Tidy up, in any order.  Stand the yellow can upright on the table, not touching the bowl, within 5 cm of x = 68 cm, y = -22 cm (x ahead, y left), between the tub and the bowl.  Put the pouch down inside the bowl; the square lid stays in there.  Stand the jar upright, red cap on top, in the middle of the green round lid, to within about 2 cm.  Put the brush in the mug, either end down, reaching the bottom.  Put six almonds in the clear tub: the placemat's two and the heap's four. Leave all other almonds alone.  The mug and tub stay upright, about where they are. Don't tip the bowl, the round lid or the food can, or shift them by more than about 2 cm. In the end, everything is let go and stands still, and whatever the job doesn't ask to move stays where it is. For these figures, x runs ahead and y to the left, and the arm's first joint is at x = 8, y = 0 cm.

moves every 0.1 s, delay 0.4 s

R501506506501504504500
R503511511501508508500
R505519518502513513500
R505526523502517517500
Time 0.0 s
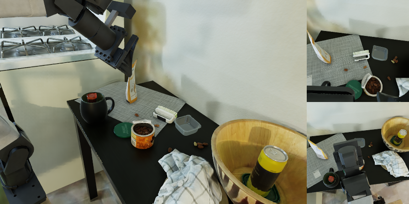C531 R483555389558563551567499426073

R504529523502520520500
R503527521503522521500
R502525518502524520460
R499524515501525519460
R498526515500526519470
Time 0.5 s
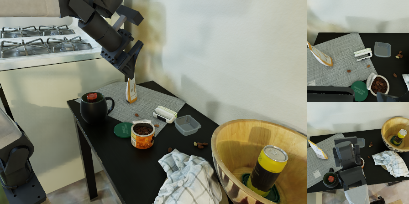C531 R485561395555569546556510418073

R498527514499526519492
R499529514498527519509
R499530514497527518500
R498531515497528517500
R497531515496529515500
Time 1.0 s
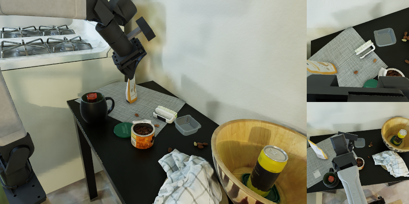C531 R488568403551579535528523407033

R498531514495529515500
R498530514495530514500
R499530513495530512500
R498531511494531511500
R498532511493531509500
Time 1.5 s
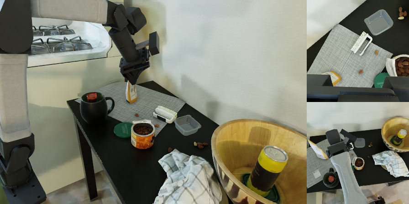C531 R489577412545587520493525403030

R498532511492531508500
R497532507491530508500
R497533503491529507500
R495537497489521507500
R494540493488514507500
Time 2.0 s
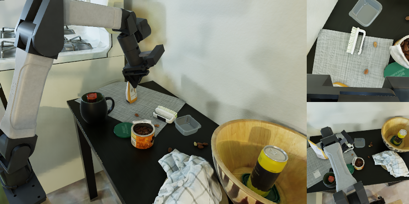C531 R491585421539592504458521412030

R493539492488507507500
R493530492490504505500
R493525492491502504500
R494521493492501504500
R495521494493501504500
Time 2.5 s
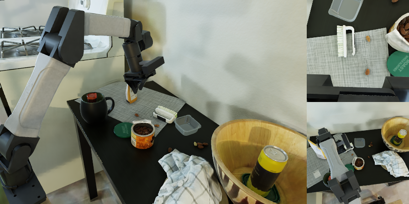C531 R490596424531594488438511423030

R494523494493501504500
R494523492493501504500
R494522493493500504500
R494522493493500504500
R494520493493500503500
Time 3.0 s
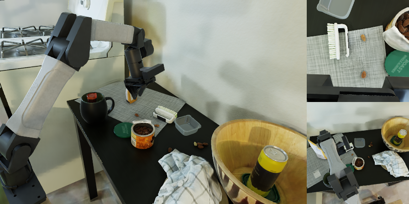C531 R490601424528595484436506423030

R494518493494500503500
R494515493494500503500
R494514494494500502500
R494514494494500502500
R495513494495500502500
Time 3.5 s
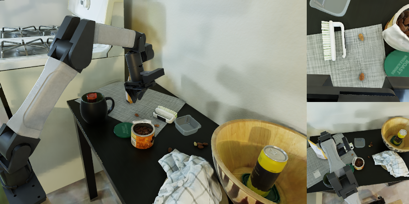C531 R490604423527595481436503423030

R495512494495500502500
R495512494495500502500
R495511494495500502500
R496508496496500502500
R498503497
hold
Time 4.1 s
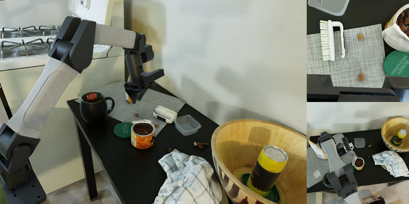C531 R489605423526594480436501423030

R501497501
R502497502
R502497502
R501498501
hold
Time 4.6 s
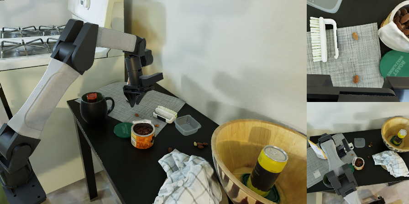C531 R488608422524594476436496423030

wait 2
R505512501503500498500
R509521502505500497500
R510521502505500497500
R511514506506500497500
R513508509506500496500
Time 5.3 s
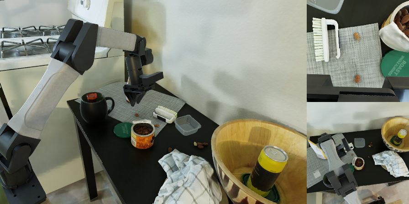C531 R488608422525594476436497423030

R510507505505500497500
R506509500502500499500
R503511497500500501500
R504507498
R503510497
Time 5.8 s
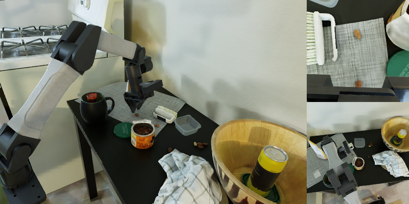C531 R489616423526594479436501423030

R502512496499499502500
R501513496
R500516495498499502500
R500517494497500503500
R500516494497500503500
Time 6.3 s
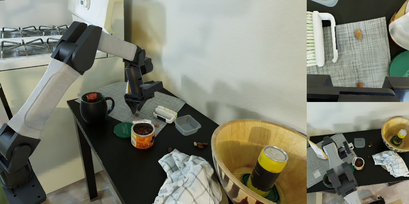C531 R490617423526594479436501423030

R500514495498500502500
R501510496
R501509496
R501509496
R501509496
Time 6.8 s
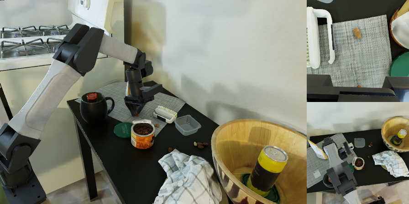C531 R489620422525594478436499423030

R501509496
R501509496
R501509496
R500509496
R500509496
R501509496
R501509496
R501509496
R501509496
R501509496
R501506497
R502502498
R502503498500500500470
R502503498500500500470
R502503499500501500483
R502503499500501500490
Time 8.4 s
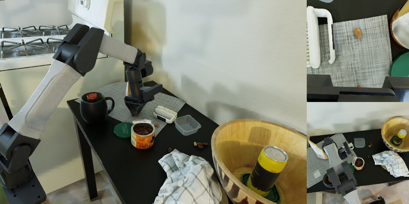C531 R489620422525594478436499423030

R502503499500501500490
R502503499500501500490
R502503499
R502503499
R502503499
R501502499
R501502499
R501502499
R501502499
R501502499
R502502499
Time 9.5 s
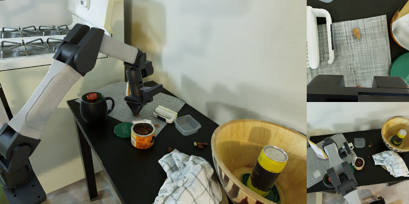C531 R489620422525594478437498423011

R501502499
R502502499
R501502499
R501502499
R503491501502500498490
R505481504504500497490
R507463507508500494490
R509445510511500491490
R510429512514500489490
R510416516516500488490
R506429514514499490490
R516449505508496491490
R528467496504494491490
R537474490501492491490
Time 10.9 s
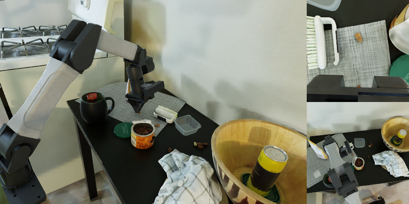C531 R492611423530594485436508424011

R543475488499490489490
R543475490497487488490
R542478493496485487490
R541482493495484488490
R541485491493485489490
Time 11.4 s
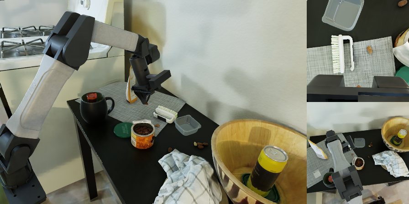C531 R502604419537592489439516423011

R543484490493486489490
R544482490493487489490
R543481490492487489490
R543480490491488489490
R542484490490488489490
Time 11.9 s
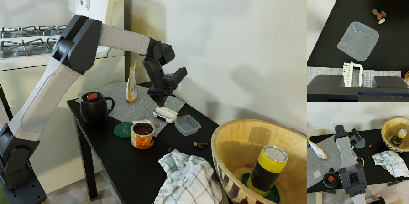C531 R520603413549587489451517414011

R541488489489488490490
R536490489489489491490
R524498493490492496490
R512503498492494499490
R503506502494495501490
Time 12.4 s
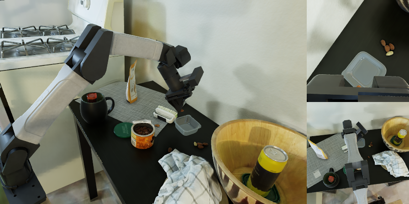C531 R537603406559580486463512408011

R496501502496496502490
R494498503497496502490
R494495504498497501490
R495496504498497501490
R494498503498497502490
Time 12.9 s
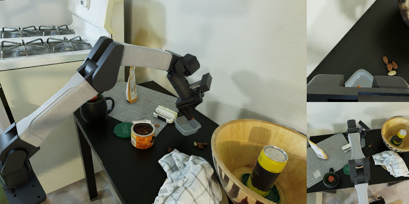C531 R544610403560578482467504406011

R494497504498497502490
R494497504498497502490
R495495504498497501490
R495494504498498501490
R495493504498498501490
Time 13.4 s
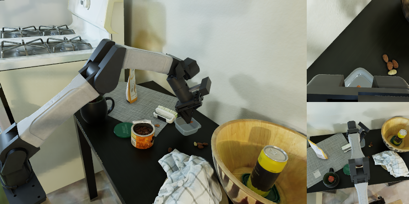C531 R544613403559579481468502405011

R496491505
R495489505
R496486505499498500514
R496485505500498500510
R496485505500498500510
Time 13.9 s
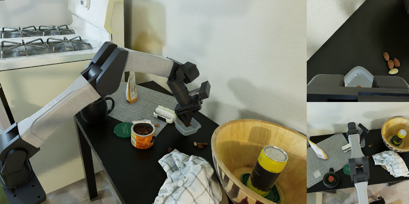C531 R543617403557579480468499405011

R496485505
R496486505
R497489503
R498491502
R499492502
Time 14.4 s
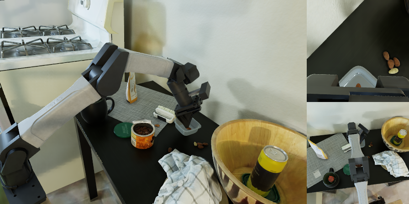C531 R543616402557580480468499405019

R500492504
R500492504
R501492504
R501493503
R501493502
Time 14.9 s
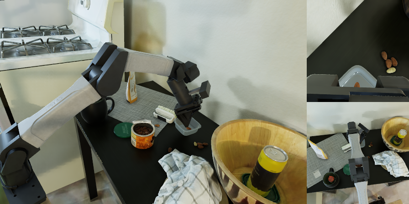C531 R543615402556580479468497405019

R501494501
R501495501
R501497501
hold
R500503500
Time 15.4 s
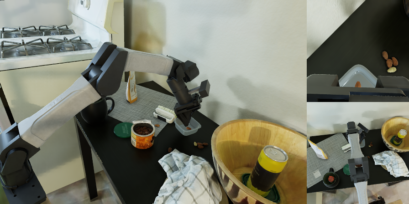C531 R543614403557580480469498405019

R500503500
R500503500
R500503500
R500503500
R500503500
R500503500
R500503500
R502487501502500497500
R503471503504500495500
R506456498505496494510
R510444495506493493510
R513456484503486497505
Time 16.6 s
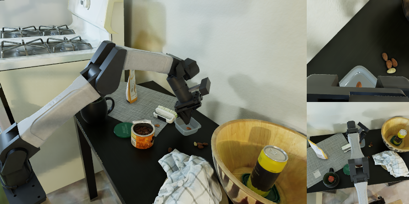C531 R543613403558579480469499405019

R515474474500480501500
R515494463497476504500
R513507458494473506500
R511507462494470504500
R511500469496468501500
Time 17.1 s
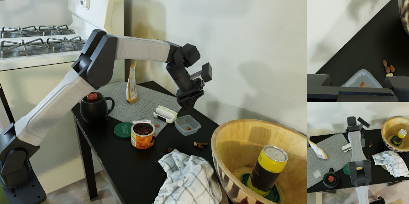C531 R545596402564576492480507402030

R511493474498468497500
R512489477499468494500
R510500481499475496500
R508511485498481499500
R505514492498488501500
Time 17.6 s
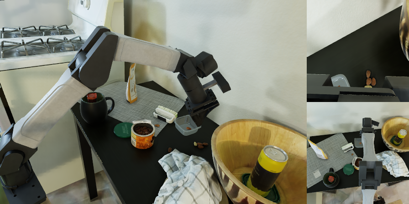C531 R550601385557582507511500401030

R500521496498493503500
R497528497498496505500
R497533497498498506500
R496537496497499507500
R495538495497500507500
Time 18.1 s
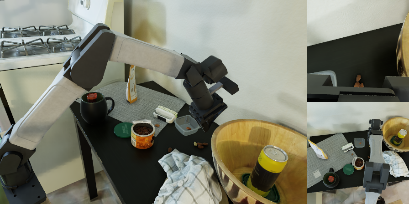C531 R553600379558580518532498405030

R495535495497500507500
R496529495498500506500
R496527495498500505500
R496528495498500506500
R496529495497500506500
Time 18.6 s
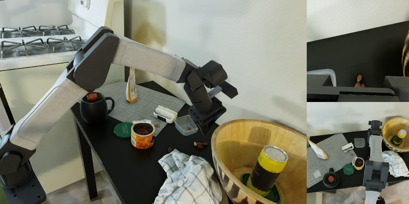C531 R553605380555581518534498406030

R496529495497500506500
R496526496498500505500
R497521496498500504500
R498518496498500504500
R498518496498500504500
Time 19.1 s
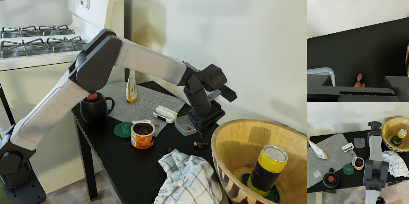C531 R552608379553583518534498406030

R498518495498501504500
R498518495499501504500
R498516496499501503500
R499509497
R500502498
R501499498
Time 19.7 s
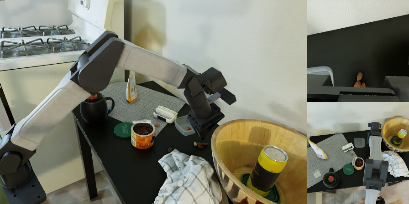C531 R552611379552584517535498406030

R501499498
hold
hold
hold
hold
hold
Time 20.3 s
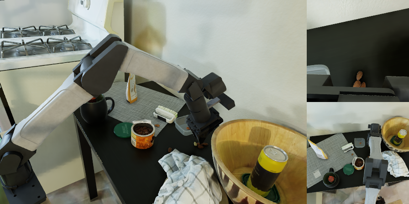C531 R552613379550585517534498406030

R510502505501500497500
R519504508502500495500
R523504509502500494500
R523507509502500493500
R520507507502500494500
R518506507502499495500
R515503506502499496500
R510503504501500497500
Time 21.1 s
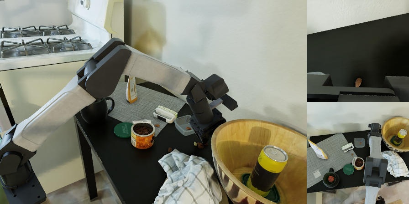C531 R556615380553583518534498406030

R506504502
R504506502500500499500
R503509501
R501513500499500502500
R500511500
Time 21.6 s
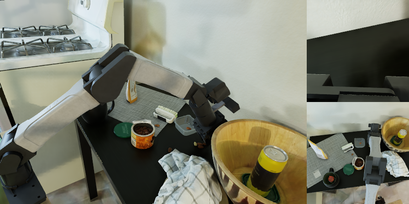C531 R559618381556581519534498406030

R501507500
R500504500
R500504500
R500504500
R500504500
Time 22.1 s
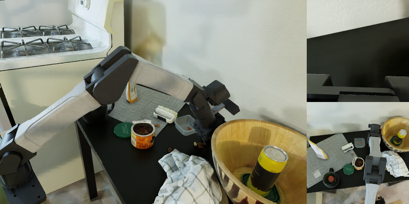C531 R560620382555581519534498406030

R500504500
R500504500
R499504500
R499504500
R499503500
R499503500
R499503500
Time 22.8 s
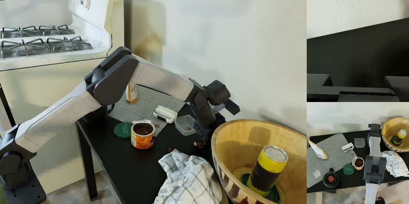C531 R560620382555581519534498406030

R499503500
R499503500500500500471
R499503500500500500471
R498504499500500501484
R497503499500500501491
R497503499500500501491
R497503499500500501491
R497503498
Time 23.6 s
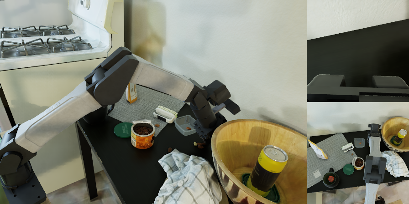C531 R561620382556581519534499406010

R497503498
R497503498
R497503498
R497503498
R497503498
R497503498
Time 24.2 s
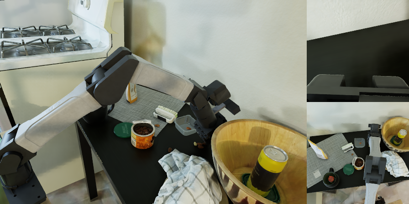C531 R561620382556580519534499406010

R497503498
R497503498
R497503498
R497503498
R497503498
R497503498
R499492499500500499491
R501480500501500497491
R504462501502500494491
R507444502503500491491
R509428502504500488491
R509429503504500488491
R512417504505500486491
R510429504505500488491
R498443515503497491491
R487453526502494494491
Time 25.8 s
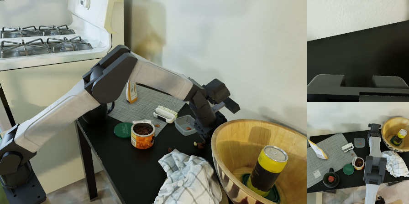C531 R561615382558579520534499406010

R480458532501492496491
R473460541501490497491
R471460544501489498491
R470460542501490498491
R475470533500491499491
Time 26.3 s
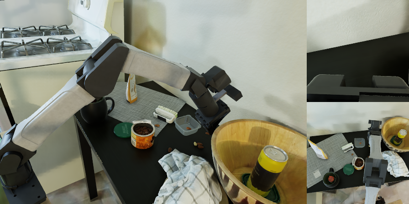C531 R560608385561576523536499407010

R480478524500493500491
R486481516500495500491
R492487508499497500491
R495492504499498500491
R496496503499499500491
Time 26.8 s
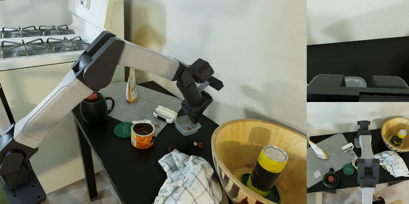C531 R549609401554580528548499412010

R497496504
R497499504499499501491
R497499504
R497497504
R498495505500498500491
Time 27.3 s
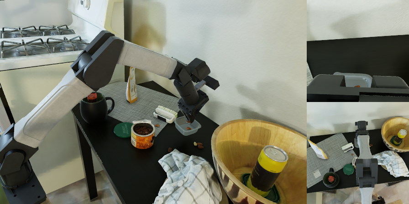C531 R547610401552581528549499413010

R499494505
R500491506
R501490506
R501489506501499499491
R501489506
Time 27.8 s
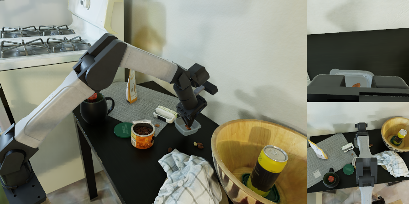C531 R546615401549583526549499413010

R501489506
R502485506501499498514
R503482507501499497512
R503481507502499497511
R503482507502499497500
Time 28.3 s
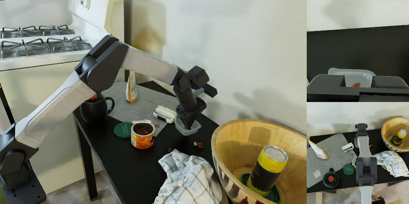C531 R545617400547584525549498413010

R503482507502499497500
R503483506501499497500
R503486505501499497500
R502489502
R501492500
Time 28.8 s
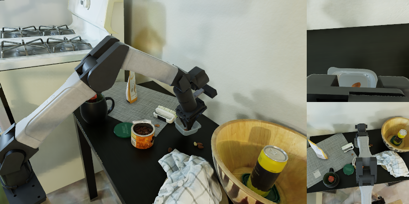C531 R545617401547584525549498413020

R501492499
R501493499
R501493499
R501495499
R500498499
R500502499
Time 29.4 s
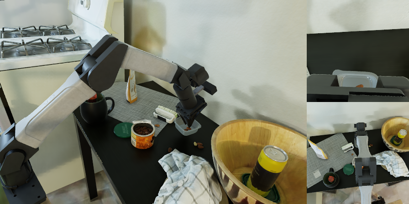C531 R546615402548583526550498413020

R499504498
R499504498
R499504498
R500503499
R500502499
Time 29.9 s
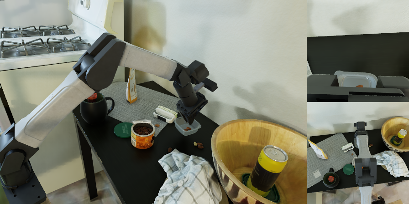C531 R546612402550583527550498414020

R500502500
R500502500
hold
R502486501502500498500
R504470502504500495500
R507455499505503491500
R510444496507507488500
R512454489507514487500
R514471481506521487500
R515489473506526489500
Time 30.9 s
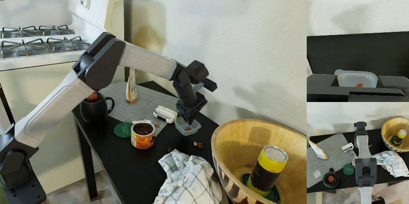C531 R545609402550582528550498414020

R516499468506529490500
R518498467507530489500
R520491468508531487500
R521485474510530485500
R520482479510529483500
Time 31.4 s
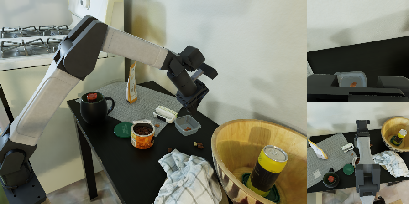C531 R545600395564574520533497405020

R516496484507521489500
R512508488504513494500
R509515491502508498500
R506521492500505501500
R504525494499504502500
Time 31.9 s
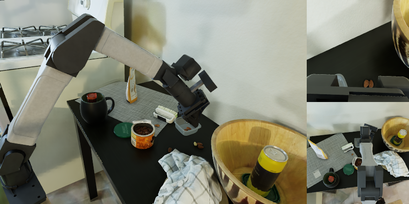C531 R547601384575566501501500400020

R503529496499503503500
R501531496499503504500
R501529496499503504500
R501527496499503504500
R501526496499503504500
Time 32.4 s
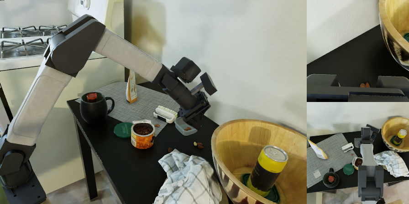C531 R548603383576564498497501400020

R501523496499503503500
R502521496499503503500
R502520496499502502500
R502519496499502502500
R502518496499502502500
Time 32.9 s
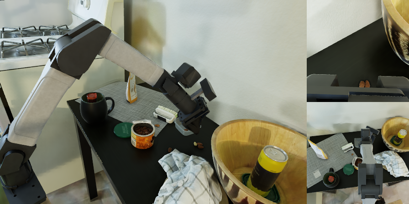C531 R547608382574567497496500400020

R502517496499502502500
R502517496499502502500
R502517496499502502500
R502518496499502502500
R502515497
R502507498
R503499501
